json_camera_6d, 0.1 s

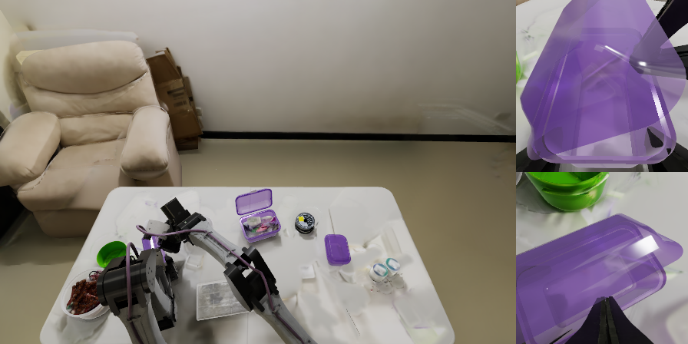R -341 250 925, -69 44 57, 3 -78 63, 0. L -351 312 922, -40 -35 85, 90 -32 29, 54. Camera 911, 0 -68 -73
{"right": {"position": [-0.341, 0.250, 0.925], "rotation": [-0.719, -0.455, -0.526, 0.028, -0.775, 0.631], "gripper": 0.000}, "left": {"position": [-0.351, 0.312, 0.922], "rotation": [-0.163, -0.880, -0.446, 0.902, -0.316, 0.295], "gripper": 0.054}}

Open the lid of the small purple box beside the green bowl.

{"right": {"position": [-0.339, 0.247, 0.925], "rotation": [-0.721, -0.452, -0.524, 0.031, -0.777, 0.628], "gripper": 0.000}, "left": {"position": [-0.348, 0.313, 0.924], "rotation": [-0.161, -0.885, -0.437, 0.906, -0.308, 0.290], "gripper": 0.045}}
